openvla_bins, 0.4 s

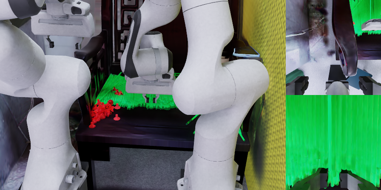R 33 20 1453, 0 87 49, 100 4 -8, 17. L -257 -164 1186, -1 88 47, 99 7 -10, 78. Camera 766, 0 -87 -50

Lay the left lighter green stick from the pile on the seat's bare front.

128 128 128 128 128 128 59 128 128 128 128 128 128 255
